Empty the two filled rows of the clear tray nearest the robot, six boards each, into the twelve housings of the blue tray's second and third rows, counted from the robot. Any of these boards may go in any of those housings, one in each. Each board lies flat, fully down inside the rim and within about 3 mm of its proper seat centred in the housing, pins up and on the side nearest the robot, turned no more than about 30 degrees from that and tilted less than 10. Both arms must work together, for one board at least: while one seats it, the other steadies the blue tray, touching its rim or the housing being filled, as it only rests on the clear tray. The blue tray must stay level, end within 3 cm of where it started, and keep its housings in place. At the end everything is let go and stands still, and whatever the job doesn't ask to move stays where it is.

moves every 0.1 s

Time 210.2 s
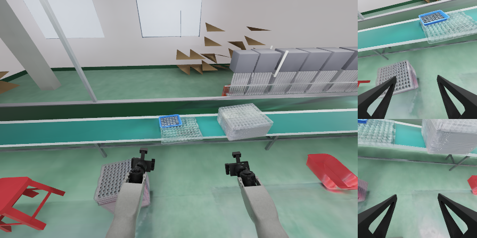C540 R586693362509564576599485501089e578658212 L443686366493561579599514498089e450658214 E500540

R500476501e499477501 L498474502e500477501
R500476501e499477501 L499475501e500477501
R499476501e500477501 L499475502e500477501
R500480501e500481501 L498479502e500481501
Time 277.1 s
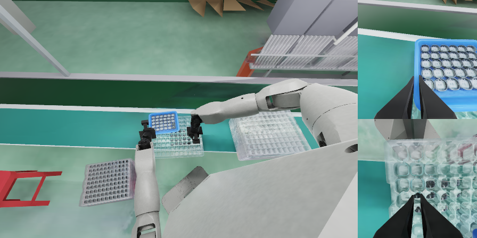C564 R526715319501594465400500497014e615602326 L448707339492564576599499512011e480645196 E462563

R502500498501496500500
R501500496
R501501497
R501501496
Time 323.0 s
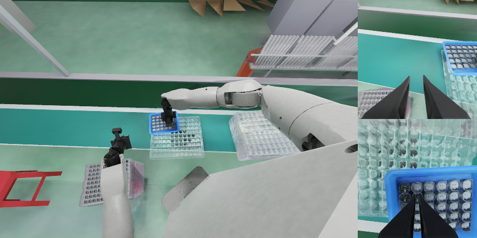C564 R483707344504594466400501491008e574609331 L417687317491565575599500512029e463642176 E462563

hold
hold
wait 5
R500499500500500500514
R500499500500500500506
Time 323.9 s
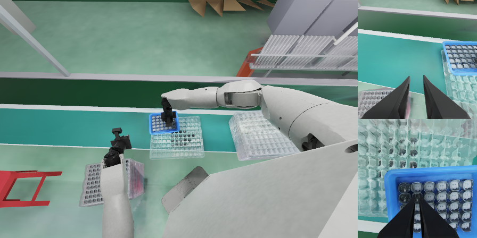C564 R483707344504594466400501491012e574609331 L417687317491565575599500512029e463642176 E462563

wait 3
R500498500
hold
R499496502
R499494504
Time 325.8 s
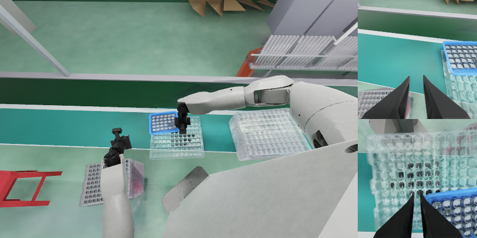C564 R507702329499594466400500500013e603603330 L417687317491565575599500512029e463642176 E462563

R532501483500503499500
R529501485500503499500
R518500491
R512503494501503500500
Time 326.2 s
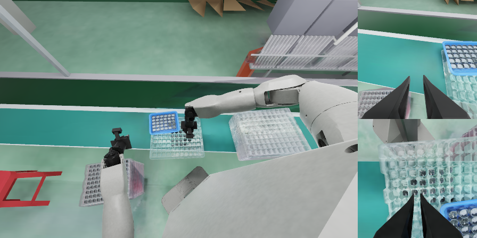C564 R517703324499594466400501503013e612601329 L417687317491565575599500512029e463642176 E462563

R509506494501503500500
R510506492500503500500
R509505492
R507505495
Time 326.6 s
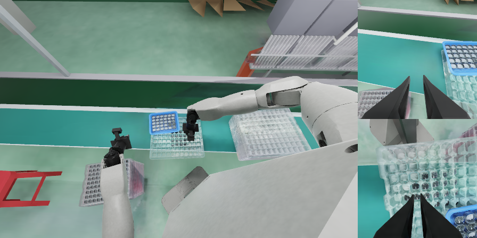C564 R519706321498594466400500506013e614601327 L417687317491565575599500512029e463642176 E462563

R503505498
R500505499
R500505499
R500505498
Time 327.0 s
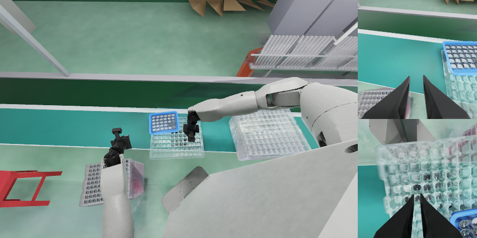C564 R519708320498594466400500506013e614602327 L417687317491565575599500512029e463642176 E462563

R500504497
hold
hold
R499498501
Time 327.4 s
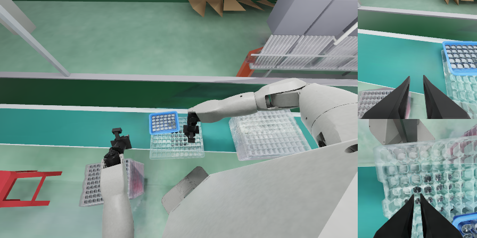C564 R519709319498594466400500506013e613603326 L417687317491565575599500512029e463642176 E462563

R499498501
R499498501
R500498501
R500498501
R500498500
R500498500
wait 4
R500504499
R500508498500498500500
R500507498
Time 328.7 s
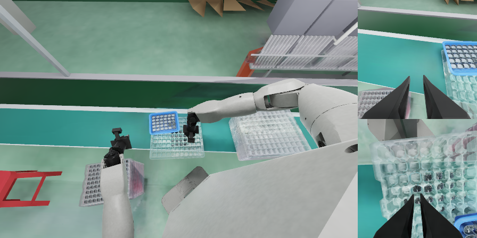C564 R519711320498594467400500506013e613603326 L417687317491565575599500512029e463642176 E462563

R500506494
R500505495
R500503496
R501504495
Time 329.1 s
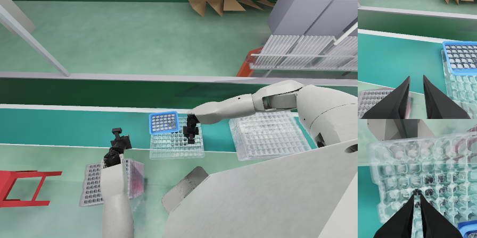C564 R519713319498594467400500505013e612604326 L417687317491565575599500512029e463642176 E462563

R501504495
R501505495
R501504496
R500503497
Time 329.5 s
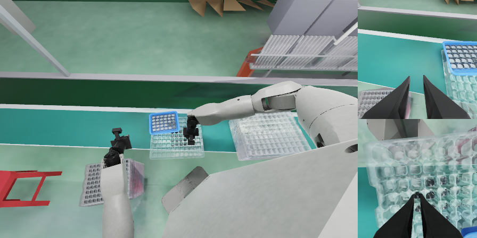C564 R519715318498594466400500505013e611605325 L417687317491565575599500512029e463642176 E462563

R500501498
hold
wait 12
R500497501500503500500
R500496502500506500500
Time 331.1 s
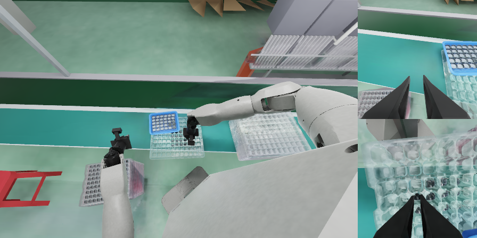C564 R519716317498594466400500507013e611606325 L417687317491565575599500512029e463642176 E462563

R501497501500506500500
R502498499499506500500
R503498500500504499487
R503498500500501499487
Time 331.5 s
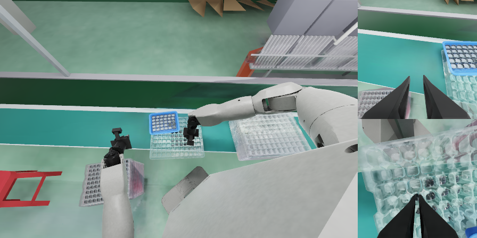C564 R519716317495594466401500513008e612606324 L417687317491565575599500512029e463642176 E462563

R501497500500500500493
R500497500500501500493
R501497501500501500493
R501497500
R501498500
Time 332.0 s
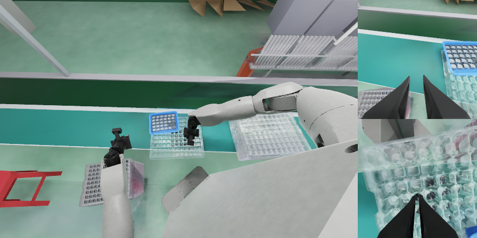C564 R519716317495594466401500513008e613606324 L417687317491565575599500512029e463642176 E462563

R500498500
R500498500
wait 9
R500498502
R500498503
R500497505
R500497507
R499493506
R499488505
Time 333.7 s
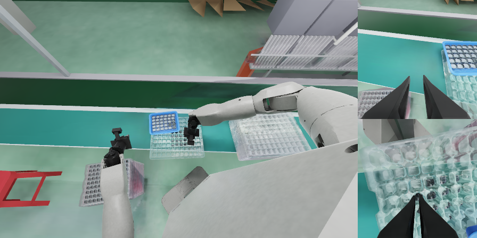C564 R520715317495594465401500513008e613605324 L417687317491565575599500512029e463642176 E462563

R499482505
R499477505
R498472506
R498468506501499500493
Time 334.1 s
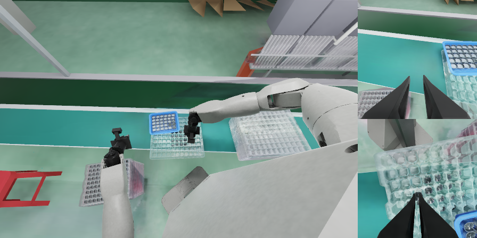C564 R520707318496594465401501513008e615602326 L417687317491565575599500512029e463642176 E462563

R489465513501498500493
R479465519
R471476527501499502493
R469488529
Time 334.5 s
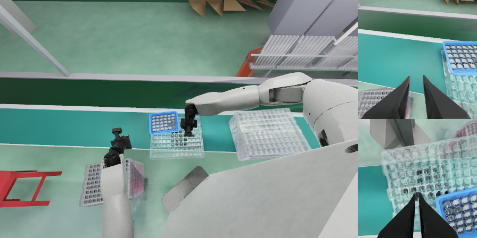C564 R513696327496594466401500512008e613599330 L417687317491565575599500512029e463642176 E462563

R472496525
R473498523500498500493
R470497524
R471498523
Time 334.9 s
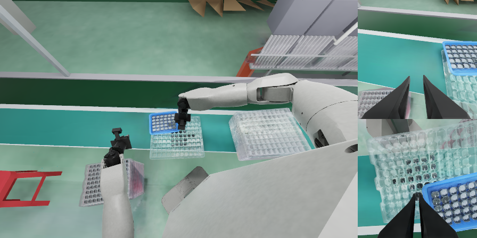C564 R504697336497594466401501510008e603601332 L417687317491565575599500512029e463642176 E462563

R470496524
R470497525
R472496524500499501493
R469496524
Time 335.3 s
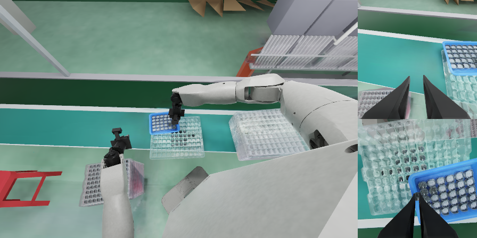C564 R496697344497594466400501510008e593603333 L417687317491565575599500512029e463642176 E462563

R471497523500498500493
R473497521
R481496511
R485500508
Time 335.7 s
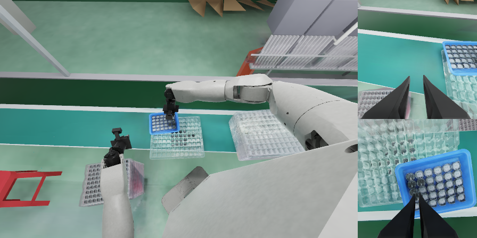C564 R486696352498594466400500508008e581604334 L417687317491565575599500512029e463642176 E462563

R488503509
R490505511
R489502506
R492502500
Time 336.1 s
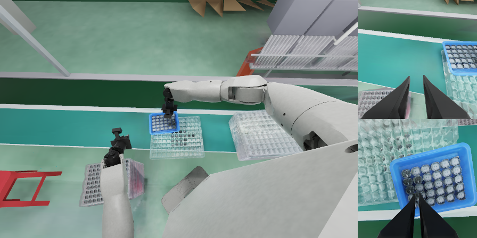C564 R484699354498594465400501508008e577605334 L417687317491565575599500512029e463642176 E462563

R495503499
R499505498
R500505498
R499503497
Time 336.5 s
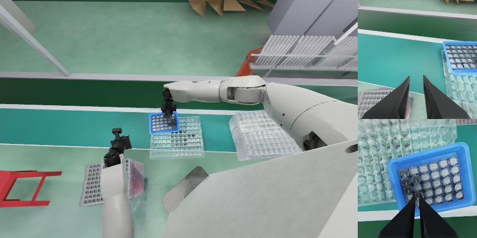C564 R483700355497594465400500509008e576606333 L417687317491565575599500512029e463642176 E462563

R499504497
R499505497
R499503498
hold
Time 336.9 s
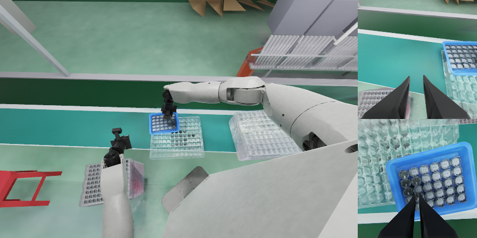C564 R483701354497594465400500509008e576606333 L417687317491565575599500512029e463642176 E462563

hold
R498499500
R498498500
R499498500
